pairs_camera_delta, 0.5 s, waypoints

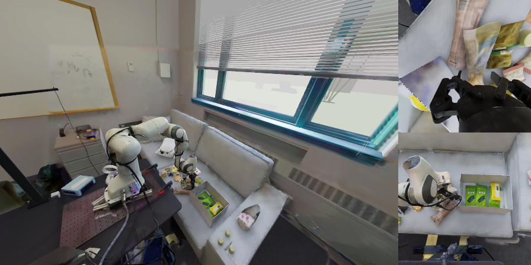R -72 560 1212, -3 96 27, -17 -27 95, 82. Camera 1075, 6 -89 -45

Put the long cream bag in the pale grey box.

position x=+0 y=+0 z=+2 rotation rx=-0.1 ry=-0.5 rz=+0.2 grip=-19
